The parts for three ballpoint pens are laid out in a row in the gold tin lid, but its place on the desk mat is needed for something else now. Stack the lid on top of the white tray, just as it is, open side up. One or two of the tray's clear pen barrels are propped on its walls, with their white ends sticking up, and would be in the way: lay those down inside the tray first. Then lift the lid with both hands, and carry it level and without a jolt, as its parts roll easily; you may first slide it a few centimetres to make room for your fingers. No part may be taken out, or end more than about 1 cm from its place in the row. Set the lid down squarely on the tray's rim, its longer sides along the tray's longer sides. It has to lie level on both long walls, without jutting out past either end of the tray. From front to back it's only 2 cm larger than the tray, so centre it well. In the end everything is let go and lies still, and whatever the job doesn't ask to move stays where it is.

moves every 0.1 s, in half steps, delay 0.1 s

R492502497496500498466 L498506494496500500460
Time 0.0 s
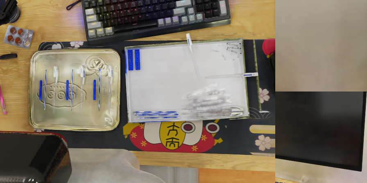C581 R558670296466528590593498536062e537657203 L396671321515527595599500485062e348642203

R484506497492500497466 L499514490490500501460
R466514493482502495478 L498524478480498502466
R453518490473504492495 L497530466472498504485
R441520487469502490500 L491542463468498504495
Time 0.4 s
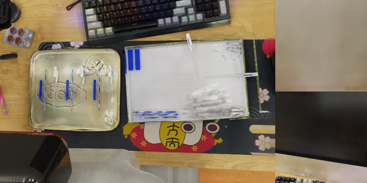C581 R553671295468538587594499535029e535658202 L396675317514538592599498486018e345639206

R439524485467502487500 L489550465463496505500
R437524485467502487500 L488552469462496505500
R439524485467502487500e510496501 L492548475464498503500
R441524489467502487500e525492514 L492538473465498505500
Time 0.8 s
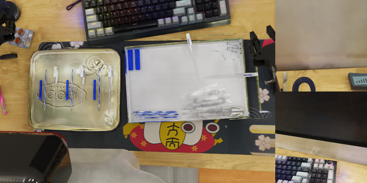C581 R537676292473563573594502533028e534658203 L394687309510564576599497490016e340630220

R447524490465502485500 L494530469463498505500
R450522498467502485500 L499520460464498503500
R451520508467500485500 L498516452463496505500
R443514506469500486500 L502512442465496505500
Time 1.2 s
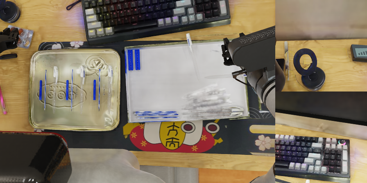C581 R527682291480580557595502530028e539656212 L393693301507581559600497492016e339623232

R438508501471498486500e524466610 L505508438468498504500
R456502503483498491500e525468568 L503506458478500502500
R468500494487498491500 L501506456480498502500
R457506479481500491500 L501508440474496502500
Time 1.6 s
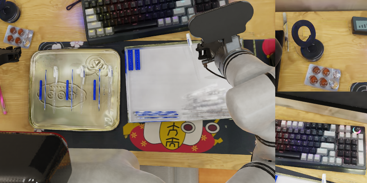C581 R516684290487590541596501529028e543651231 L394695290504591540600498495016e341617240

R455504481483498493500 L502508442478498502500
R469500486490500495500e511472537 L500510450478498502500
R485500487494500496500 L500514448474498502500
R487500489494498498500 L502514454476498502500
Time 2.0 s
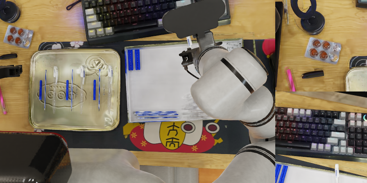C581 R509685286491595531596500527028e542647241 L394697278502597523600499497016e342616243

R490500493e517480509 L504508476488500501500
Re526478502 L502508480490500501500
R504498502 L500510476486500501500
L500510476486500501500
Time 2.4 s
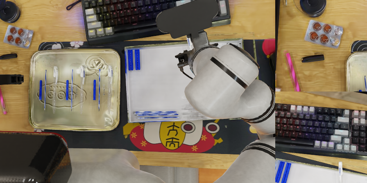C581 R507685285492595529596500528028e545643243 L394700271501599511600499499016e344616246

L499508482490500501500
Re532472496 L501506484492500501500
Re540464497 L501504488494500502500
R508498501 L501504488494500500500
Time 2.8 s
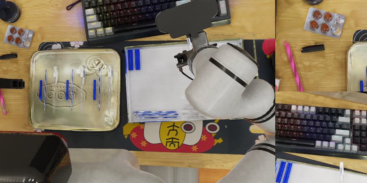C581 R508685285492595529596500528028e548641243 L394701268500600505600500499016e345616247

R500502498 L501504486492500499500
R496502498 L499506484492498501500
Re538458499 L501504490
Re536460499 L500500496
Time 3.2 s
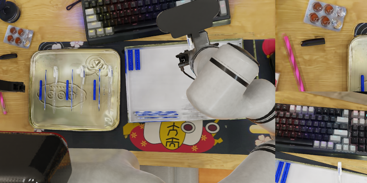C581 R507685285491595529596500528028e550639243 L394702266500600501600500500016e345617247

R506498502
hold
hold
hold
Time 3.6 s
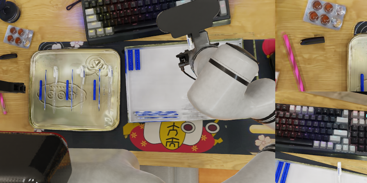C581 R508685285492595529596500528028e553636243 L394702265500600500600500500016e345617248

hold
hold
hold
hold
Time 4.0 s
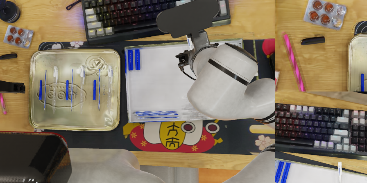C581 R507685285492595529596500528028e553635242 L394702265500600500600500500016e345617248

hold
R500514500
R500528502
R502550502500504500500
R500566504e501528460
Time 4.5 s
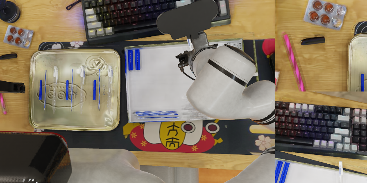C581 R508691286492595530596499528028e553638239 L394702265500600500600500500016e345617248

R500566502e499526462
R500556504500504500500
R500548504
R498540504
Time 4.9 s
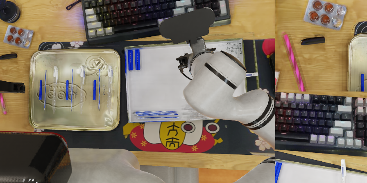C581 R508702286493595529597499526028e553642233 L394702265500600500600500500016e345617248

R500534504
R498526502
R500520502500502500500
R500512502
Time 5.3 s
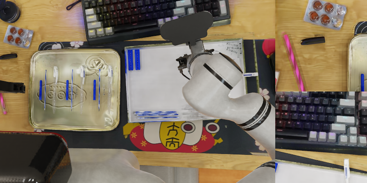C581 R507708287493595529597500525028e552644231 L394702265500600500600500500016e345617248

R500510502
R500514504
R500516504
R498514504
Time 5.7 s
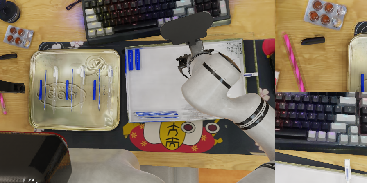C581 R507711288493595529597500525028e551645230 L394702265500600500600500500016e345617248

R498512502
R500508500500500500493
R500504500500500500493
R500500500500500500486
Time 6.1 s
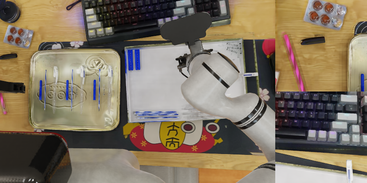C581 R507712288493595529597500525024e550646229 L394702265500600500600500500016e345617248

R500500500500500500487
R500500500500500500489
R500500500500500500492
R500500500500500500494
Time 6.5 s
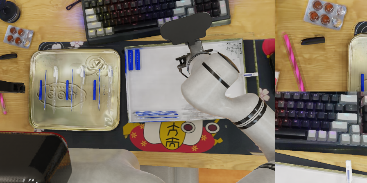C581 R507712288493595529597500525008e550646229 L394702265500600500600500500016e345617248

R500500500500500500494
R502500500500500500495
hold
hold
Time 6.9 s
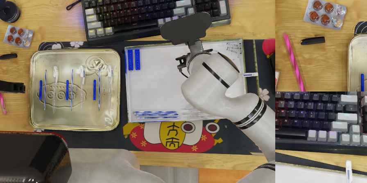C581 R507712288493595529597500525008e550646230 L394702265500600500600500500016e345617248

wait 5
R500488500
R500474500
R486470495496488498493
R475474486490478493493
R465484481487472491493
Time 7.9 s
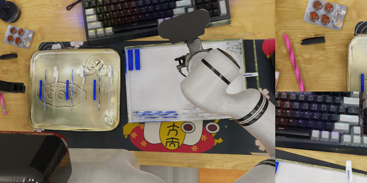C581 R506708287493596526596499530008e550644234 L394702265500600500600500500016e345617248

R463496481485468491493
R459502479483468491493
R460500477483468491493
R460500477485466491493
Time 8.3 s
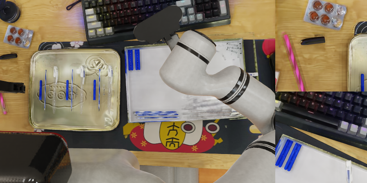C581 R499707283495599513587498550008e545641245 L394702265500600500600500500016e345617248

R459502479485468491493
R469514484488476495493
R479522490492484497493
R488524493494492498493
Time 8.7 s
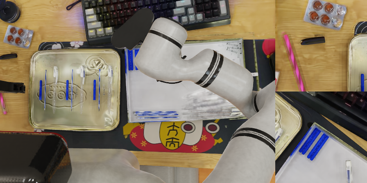C581 R492710278499600502574499567008e538640253 L394702265500600500600500500016e345617248

R488518497496492498493
R492514495498494498493
R494512500
R496514500
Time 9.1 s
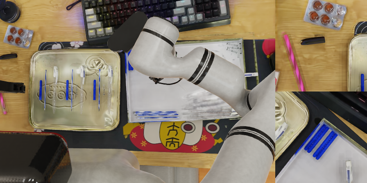C581 R491713278500600500572500570008e536640254 L394702265500600500600500500016e345617248

R498516500
R498516498
R500512500
R500504500
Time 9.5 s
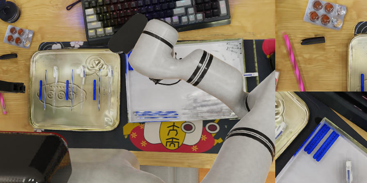C581 R491716278500600500572500570008e536641253 L394702265500600500600500500016e345617248

hold
hold
hold
R498500500500500500514
R498500500500500500508
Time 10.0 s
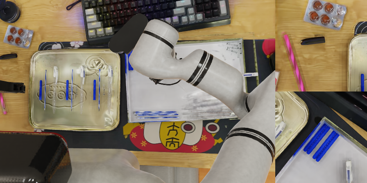C581 R491716278500600500572500570009e536642253 L394702265500600500600500500016e345617248

R500500500500500500505
hold
hold
hold
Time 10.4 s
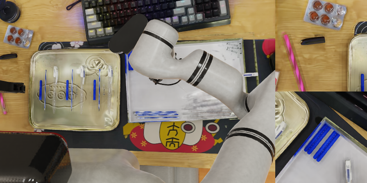C581 R490716278500600500572500570016e536641253 L394702265500600500600500500016e345617248

R500488500
R500476500
R504448500500498500500
R510426499498494498500
R536432499497482492512
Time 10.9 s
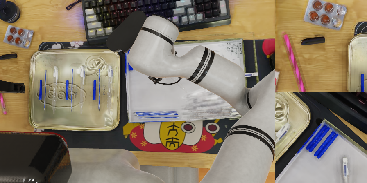C581 R491709277500600500571500570016e536639255 L394702265500600500600500500016e345617248

R558444498497472488512
R570458497495470486508
R568468497495470488500e539442509
R542482499497482492500e531452508
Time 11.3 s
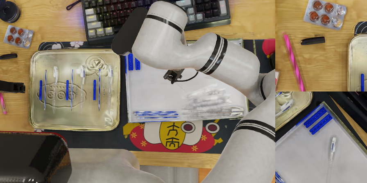C581 R502698277509600497555498583028e540631259 L394702265500600500600500500016e345617248

R544480501499482492500
R556476496495472490500
R542482497497484492500
R542482497497484492500e524458500
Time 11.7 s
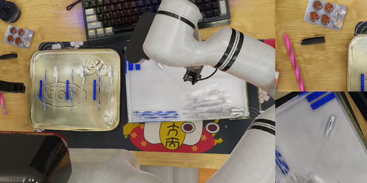C581 R512694276516599497541497591028e546622260 L394702265500600500600500500016e345617248

R557476494495472490500e530446496
R544480501499484492500
R536484501498486494500
R542482497495478492500
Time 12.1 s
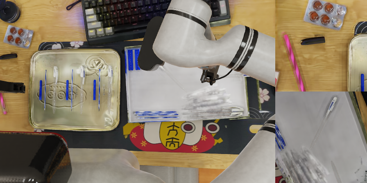C581 R522690276523597497525497597028e551614259 L394702265500600500600500500016e345617248

R546482496495482490500e519460493
R537484495497486492500e519460493
R528484500500488496500
R522490500498490496500
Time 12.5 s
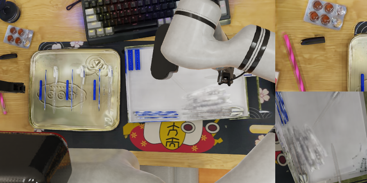C581 R529687275528596498514498599028e554609257 L394702265500600500600500500016e345617248

R518494497498492498500
R516494497498492498500
R512494499498494498500e506480496
R510494499498496498500e504478498
